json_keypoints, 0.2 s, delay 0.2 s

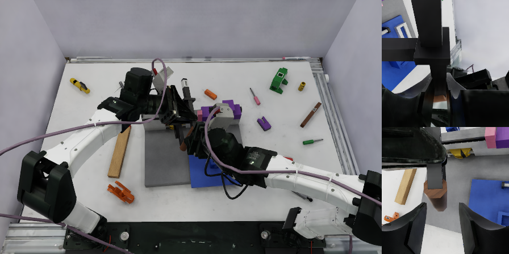R 239 -1 208, 79 43 -44, 23 -87 -44, 43. L 298 7 244, 26 -86 -43, -14 -47 87, 16. Camera -168 9 954, 52 0 -86, -1 -100 0
{"right": {"points": [144.4, -52.7, 261.1, 231.7, 26.3, 222.0, 246.0, -28.5, 194.1]}, "left": {"points": [266.5, 110.6, 295.5, 295.2, -1.6, 259.5, 300.2, 15.3, 228.3]}}

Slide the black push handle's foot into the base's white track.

{"right": {"points": [154.6, -44.5, 254.7, 238.8, 38.0, 215.8, 255.7, -17.3, 187.8]}, "left": {"points": [266.5, 110.7, 295.5, 296.4, 2.2, 252.6, 299.2, 11.7, 235.2]}}
